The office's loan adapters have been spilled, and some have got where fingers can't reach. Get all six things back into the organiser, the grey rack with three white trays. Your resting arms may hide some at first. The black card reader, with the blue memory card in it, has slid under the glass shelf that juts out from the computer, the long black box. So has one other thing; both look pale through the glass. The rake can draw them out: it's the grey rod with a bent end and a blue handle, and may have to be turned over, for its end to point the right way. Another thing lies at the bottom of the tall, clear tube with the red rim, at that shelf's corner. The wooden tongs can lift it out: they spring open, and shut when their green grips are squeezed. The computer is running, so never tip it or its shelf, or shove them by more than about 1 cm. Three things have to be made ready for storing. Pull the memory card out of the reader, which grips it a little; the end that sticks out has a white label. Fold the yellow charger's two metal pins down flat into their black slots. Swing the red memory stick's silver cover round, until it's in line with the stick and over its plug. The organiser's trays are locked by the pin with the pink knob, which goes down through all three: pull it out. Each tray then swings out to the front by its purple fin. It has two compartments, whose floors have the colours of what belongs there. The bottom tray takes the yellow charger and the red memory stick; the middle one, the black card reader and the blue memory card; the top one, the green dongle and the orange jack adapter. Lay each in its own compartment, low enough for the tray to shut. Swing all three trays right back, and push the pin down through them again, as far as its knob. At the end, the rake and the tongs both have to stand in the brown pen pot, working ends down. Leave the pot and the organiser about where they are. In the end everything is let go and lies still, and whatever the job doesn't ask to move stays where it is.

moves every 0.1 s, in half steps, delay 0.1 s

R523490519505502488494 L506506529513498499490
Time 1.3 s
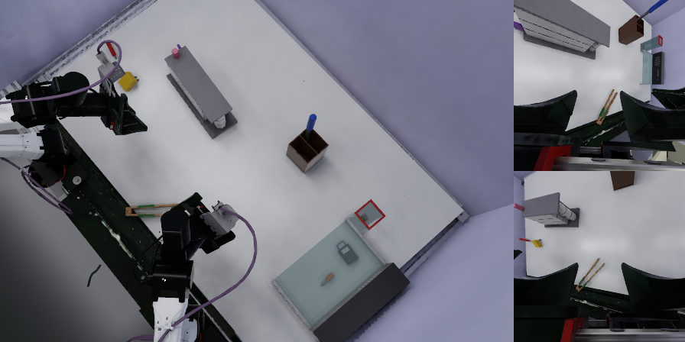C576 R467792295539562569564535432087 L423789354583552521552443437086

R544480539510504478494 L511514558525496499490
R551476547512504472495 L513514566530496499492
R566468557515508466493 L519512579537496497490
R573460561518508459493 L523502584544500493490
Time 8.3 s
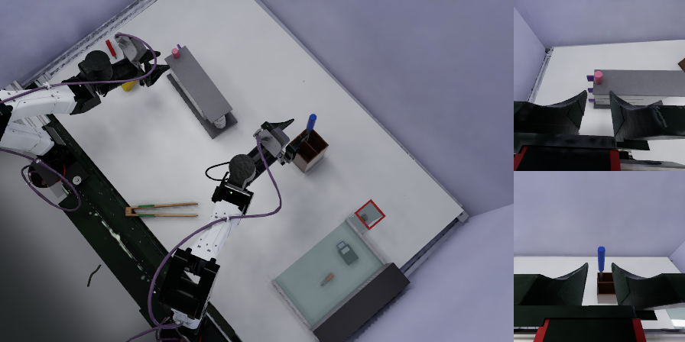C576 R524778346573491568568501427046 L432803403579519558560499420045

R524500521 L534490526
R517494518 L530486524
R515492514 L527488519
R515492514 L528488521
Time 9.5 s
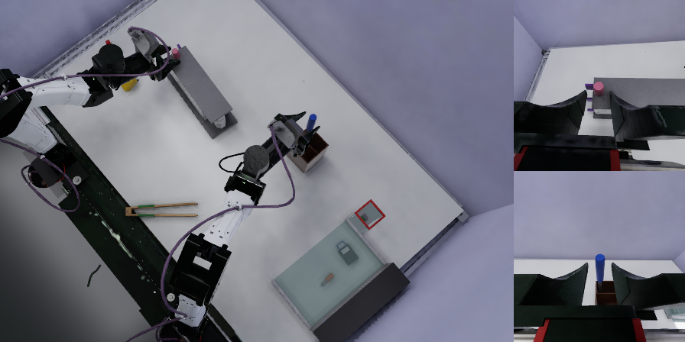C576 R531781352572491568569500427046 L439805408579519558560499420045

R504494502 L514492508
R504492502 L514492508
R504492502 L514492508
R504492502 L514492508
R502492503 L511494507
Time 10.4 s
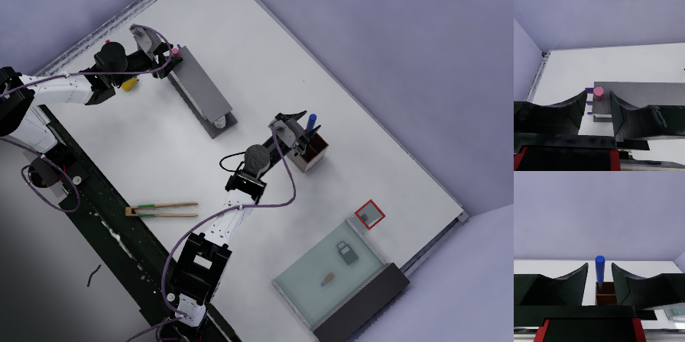C576 R531780352572490568569500427046 L440804409579518558560499420045

R501496502
R501496502
R503496501
R501496502
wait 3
R500498500500498500460 L500500500500500500460
R500498500500498500460 L500500500500500500460
R500498500500500500467 L500500500500500500468
R500498500500500500483 L499500503500498500482
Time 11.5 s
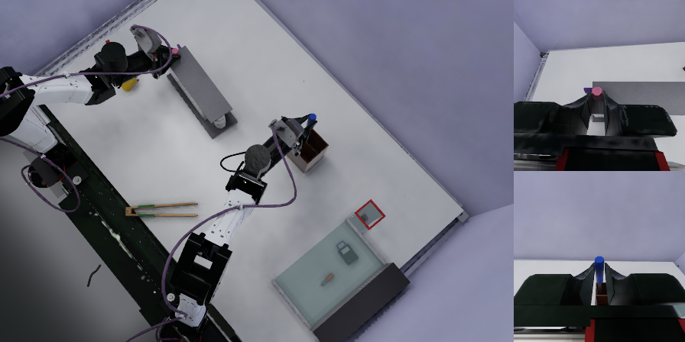C576 R532780353572490569569500428018 L441804409580518557559499419019

R500498500500500500483 L499500503500498500482
R500498500501500502483 L499498503500498500482
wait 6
R500482500 L498482501
R500468500 L498462501
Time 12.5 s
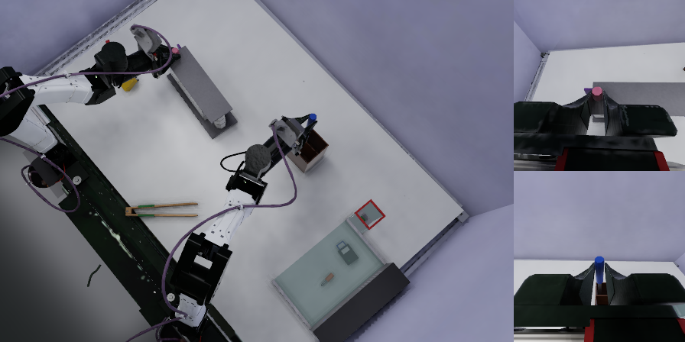C576 R532780353572491569569500428018 L441804409580518558559499419019

R499446498 L498434501
R498426497 L497406499
R498408492 L497382499506498494490
R495390487505500497490 L496376498508498493490
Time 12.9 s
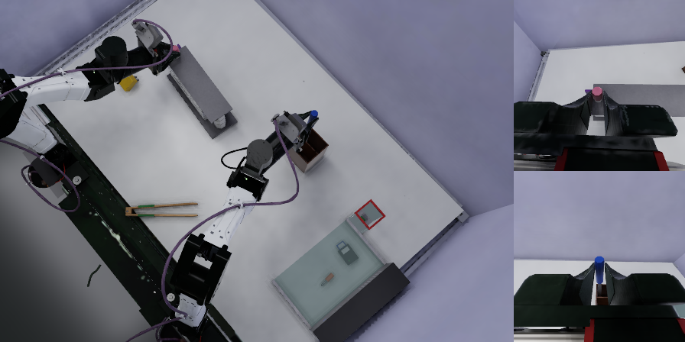C576 R532777354572493569569499428018 L441799409579522557559499419019

R493376483507500496490 L495386496504498495490
R491368480509500495490 L492396498
R491370480507500496490 L491400496
R491376480 L490402494
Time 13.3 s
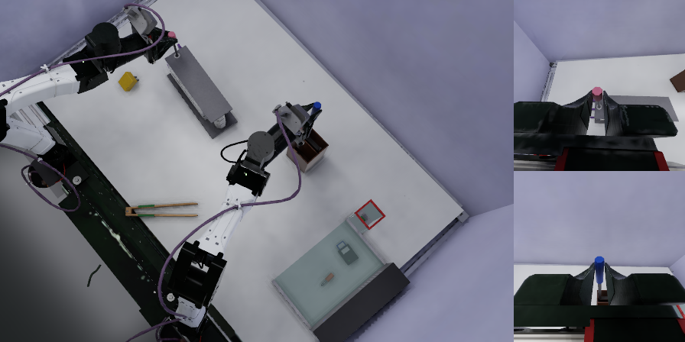C576 R533765355572492569569500428018 L442782410579519558560499420019

R490378478 L489404493
R488376475 L488406491
R465398456493494500490 L465444467497506515490
R444418436486488499490 L443478446494512529490
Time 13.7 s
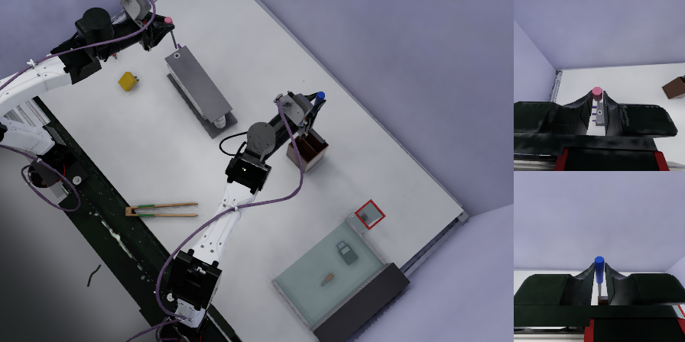C576 R533751355572491569569500428018 L442766411579516559560499420019

R436442431481486499490 L435504436491514533490
R425464428478482499490 L434514427491518536490
R420498431469480499490 L437520428490520538490
R420532438463478501490 L438526430488522539490
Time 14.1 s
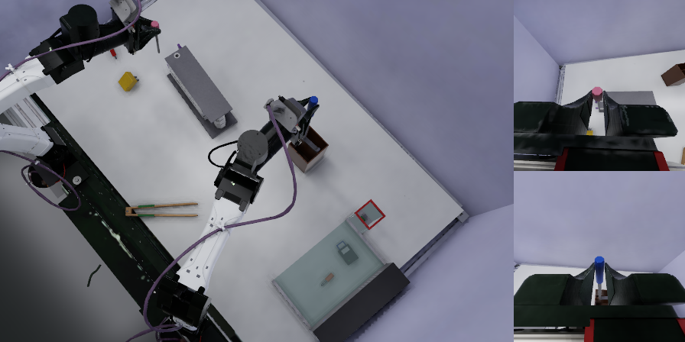C576 R526739346568495573573497432018 L434763404578528556557505418019

R422550450457474502490 L434536427488524542490
R426554460456470500490 L431548422489524544490
R439548471462474499490 L440548433490522538490
R440554473461474500490 L442558437488522539490
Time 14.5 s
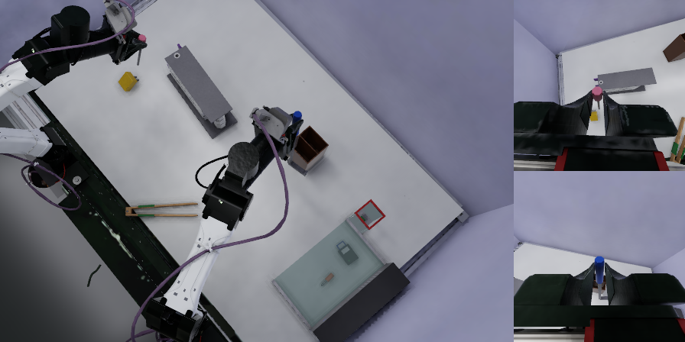C576 R518743339561508579579488441018 L426767396576544548549511413019

R439556471461472500490 L446564436488524539490
R443552473465474500490 L452560442490522534490
R438548469464472498490 L450564439491524536490
R437546467464472498490 L446570436489524537490
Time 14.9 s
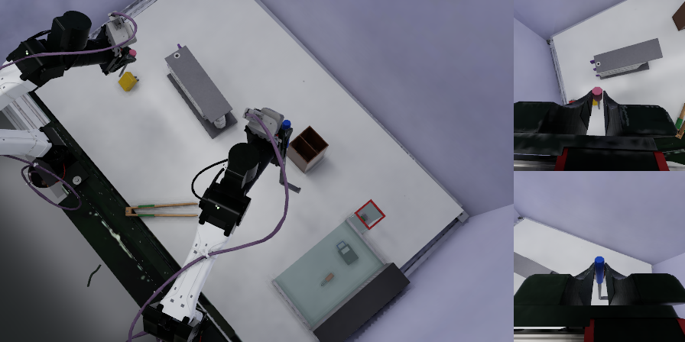C576 R513750336552523582585481452018 L419774390569559541540516410019

R441540470468472498490 L452572438488522535490
R438542469467472499490 L448586435486524539490
R440540468466470497490 L443594434486524543490
R442532469470474497490 L446586439487520540490
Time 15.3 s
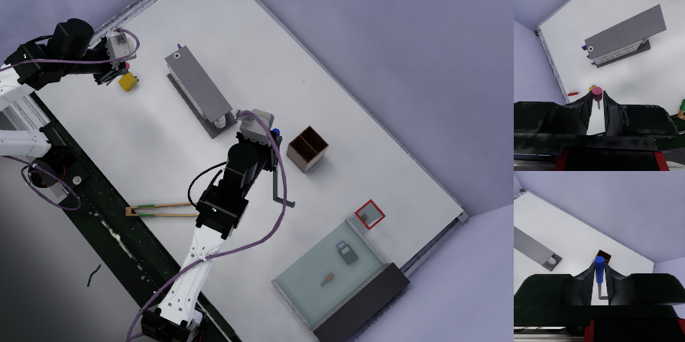C576 R506759333541539582591475467018 L413782383562571533528518406019

R442528469470472497490 L441586439488520542490
R442524469472470496490 L437586440488520542490
R446516471475472496490 L438580446488518539490
R446522471472470496490 L434584443488518542490
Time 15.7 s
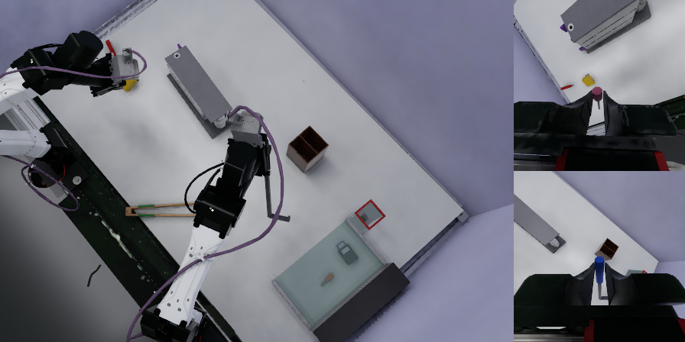C576 R501765329532551580594473480018 L408791377553581525518518403019

R445530470470470497490 L433584444489518544490
R453530474472472496490 L436578447489516541490
R449548472467470499490 L436584450487518545490
R446558471462468499490 L438590453487518549490
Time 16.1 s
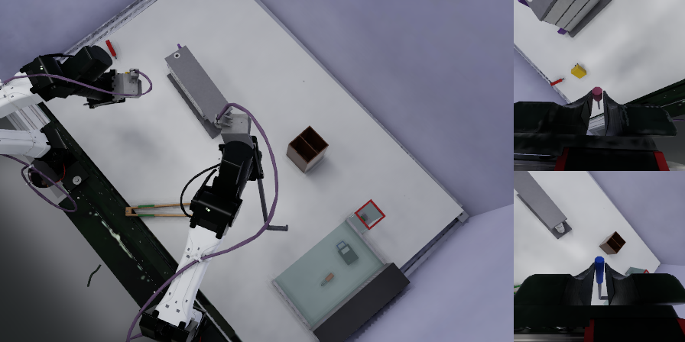C576 R495769326523561576596471494018 L402800371541590518507517402019

R455552478468472498490 L447578461488516542490
R452566477465470500490 L449584465488516547490
R450576474463470501490 L453582472488518547490
R455568475468472500490 L457572474488516542490
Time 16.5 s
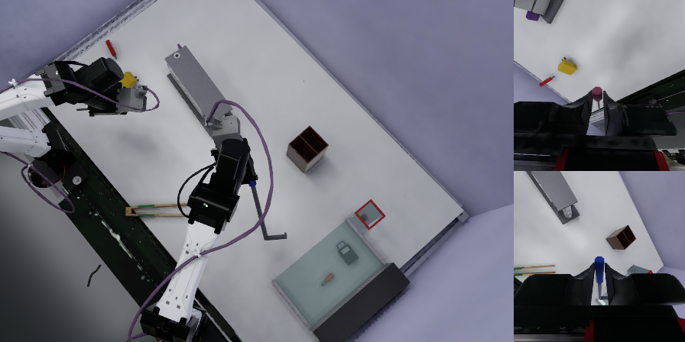C576 R490776322514572568595472510018 L398810367525596512496514401019

R453582472463470501490 L459580478488518547490
R453596467459468501490 L464580482488518547490
R457592467462472502490 L467570483489516541490
R454606465455470503490 L466572485489516541490
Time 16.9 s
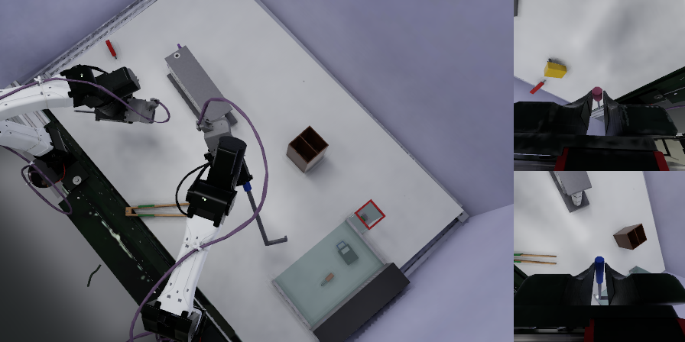C576 R486782321508579561594473522018 L397819366509599507487508401019

R453608460455470503490 L467568487490516538490
R457594463460472503490 L469558486491514533490
R454600457457470502490 L466554485493510527490
R453602456455470503490 L466546485494506517490
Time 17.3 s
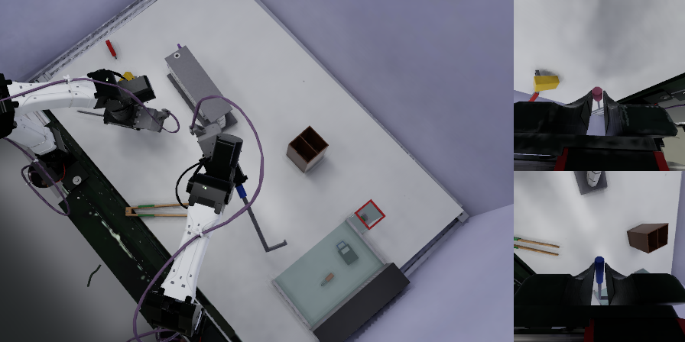C576 R481793319502588548591479536018 L397828366496600504480503402019

R459590457460472503490 L466536485495504515490
R457600454455470503490 L465540484494504513490
R456602449454470504490 L465544484495504515490
R460588452458472504490 L462540483494502513490
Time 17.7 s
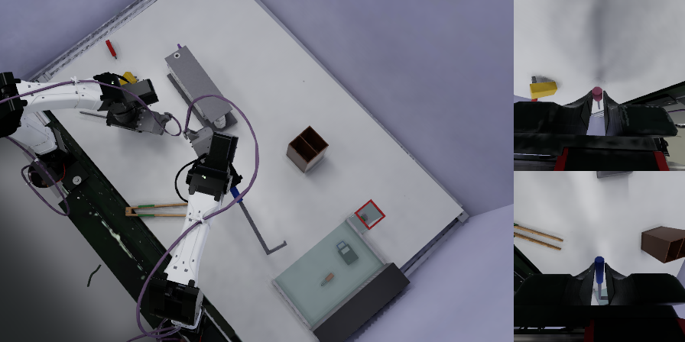C576 R477804316496594534586486549018 L397833366495600504479503402019

R461596446455472503490 L465530484495502515490
R465598444457472502490 L465520484494502513490
R472600444464478502490 L465514484494502513490
R478598446470482501490 L462512483493502516490
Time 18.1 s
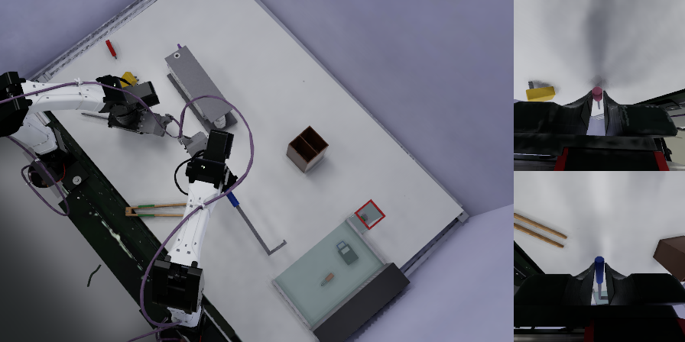C576 R473815314492597521581494558018 L398835366496600505479504402019

R486570457481488499490 L458512480493502516490
R492558467488490500490 L458512480493502516522
R495554473490492499490 L458512480493502516522
R495558468490492499490 L458512480493502516520
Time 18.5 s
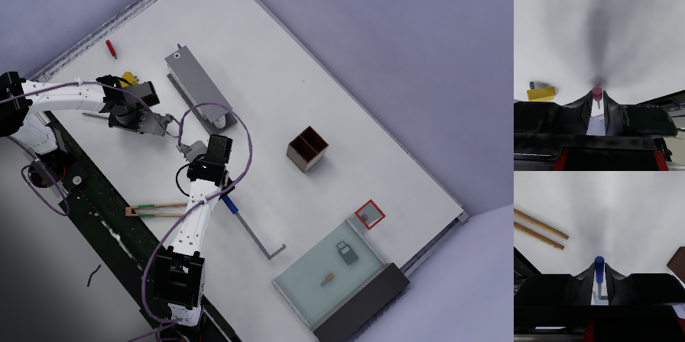C576 R472823311491598515579498561018 L398835366496600505479504402028

R494550466488494500490 L458512480493502516500
R495546468489494502490 L458512480493502516500
R494542471489494502490 L464510482492502514500
R494544466489494502490 L474504487494502510500
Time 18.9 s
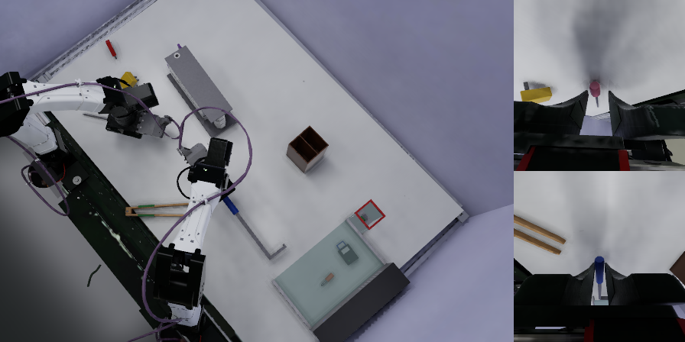C576 R473828311491598516579497561018 L396836366493600504479503402040

R493544465488494503490 L483500491495502507500
R492540463489494504490 L487500494497502506500
R491538466490494506490 L489500493497500506500
R491536466490494506490 L490500494
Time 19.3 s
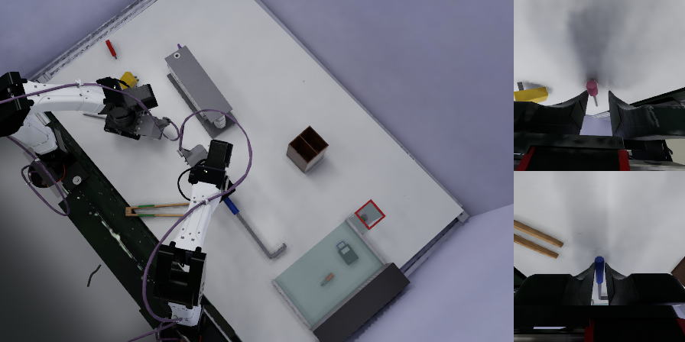C576 R473831311491598517578496562018 L395837365492600503478501402040

R491536466490496506490 L490500494
R491532466490496506490 L490500494
R492528463489496504490 L490498494
R490528464489496504490 L490498494
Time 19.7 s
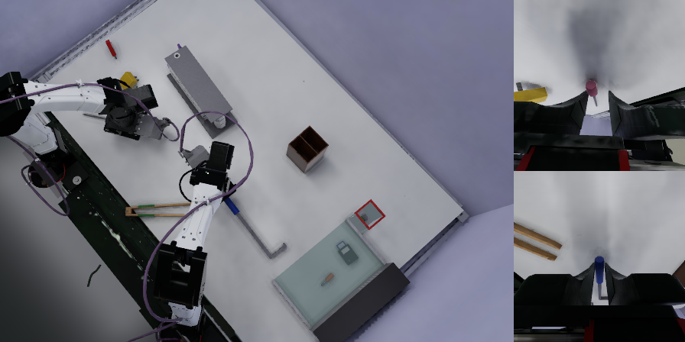C576 R473832312490598519578496562018 L394837365491600503478501403040

R490526464489496504490 L490498494
R490524464489496504490 L490498494
R490524464489496504490 L491498496
R490522464489496504490 L493498495
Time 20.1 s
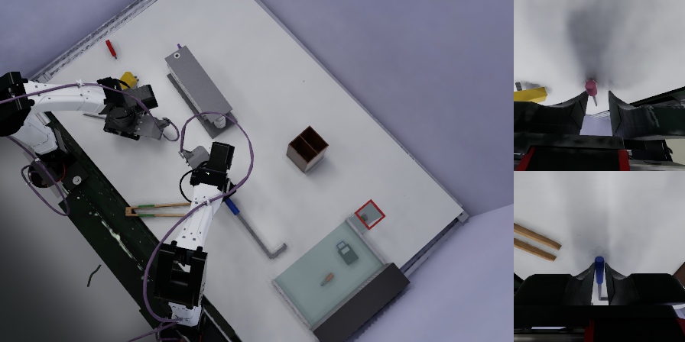C576 R473833312490598519578496562018 L394837365491600503478501403040

R490522464489496504490 L494498497
R490522464487496505490 L496500498
R490522464489496504490
R490522464489496504490
R490522464489496504490
R489522465489496504490
R489522465489496504490
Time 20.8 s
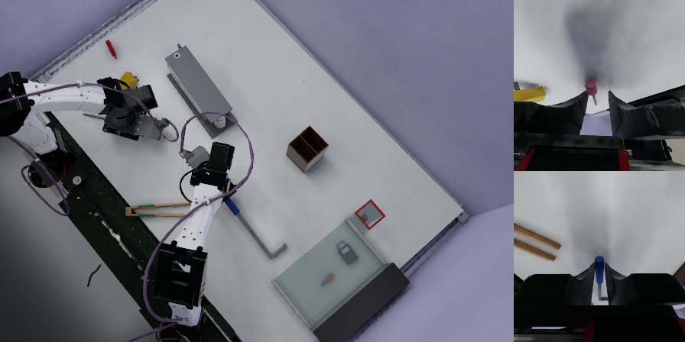C576 R473833311490598519578496562018 L393837364490599502478500403040

R491518468489496504490
R492512475491496505490
R490512476491496505490
R490512476491496505490
R490512476491496505490
R490512476491496505490
R490510476491496505490
R491510477491498505490
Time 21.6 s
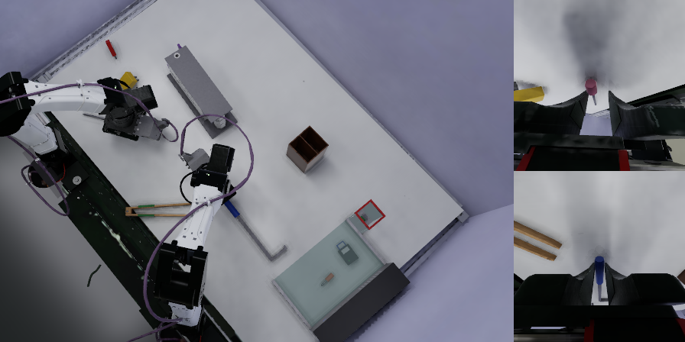C576 R473834309490598516577498563018 L393837364489599502478500403040

R492508482493500504490
R494506485495500503490
R494506485495500503490
R497506479 L500470500
R501506474 L500440500
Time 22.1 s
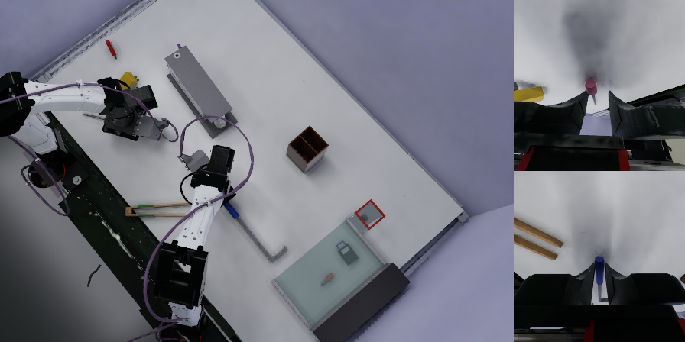C576 R472835309489598515577499564018 L393837364489599502478499403040

R505506469 L503410501
R505500476 L509420504503500494500
R507494477 L525428515493504483500
R509492476 L534438526480508477500
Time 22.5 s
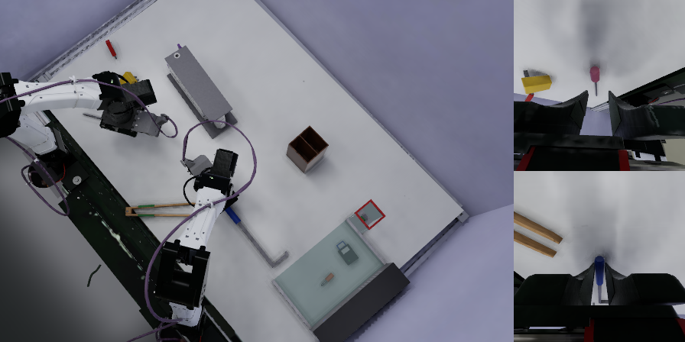C576 R473837305488598513577501564018 L394828365489599502477499403040

R509492476 L536452525479508480500
R519492466 L548452534474512471500
R528494456503500501490 L553456531467520468500
R522494462 L544466523472518472500
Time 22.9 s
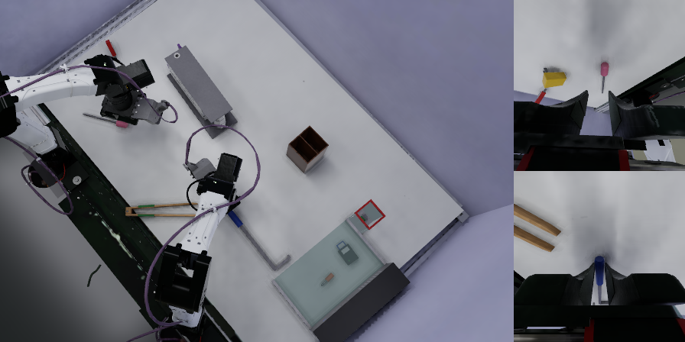C576 R476837302487598514577501563018 L399820370498600493475492404040

R528494456 L551464535473518465500
R527492459 L552464534472522461500
R532492449 L562462550470524453500
R540494442 L564462562471524447500
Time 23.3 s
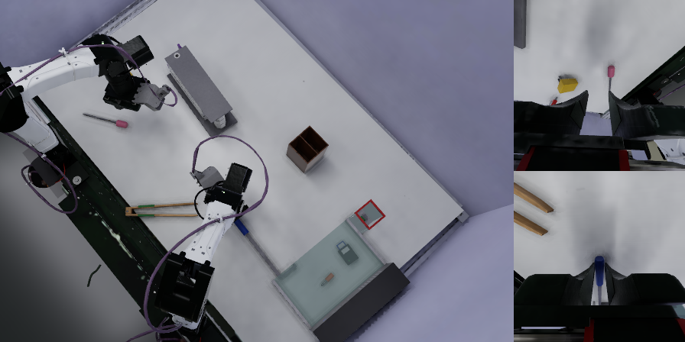C576 R480837297486598515578501562018 L404816376509598483469486406040

R540494442 L562470563474528443500
R537492444 L561474564475528441500
R536492442 L558484568477526437500
R535494440 L559488572479524436500
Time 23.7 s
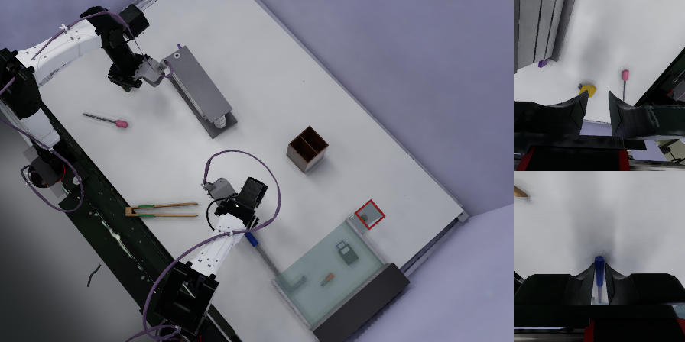C576 R487837289487598516579501561018 L411814388527592470459483410040

R533494441 L553494575482522434500
R529494443498494501490 L552498576486520432500
R519494457497494499490 L542492552490514443500
R512494461497494499490 L536496553493510444500
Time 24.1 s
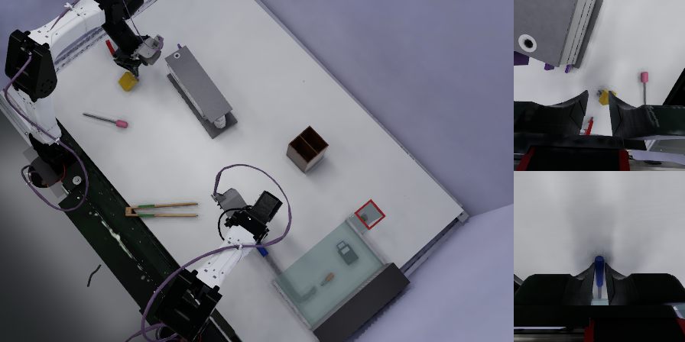C576 R494837283487598517579500561018 L415818401544580460450485415040

R504494467497494499490 L536498553494508443500
R502494468 L535496556496506446500
R508494465 L531506553496502454500
R508494465 L531504542498502462500
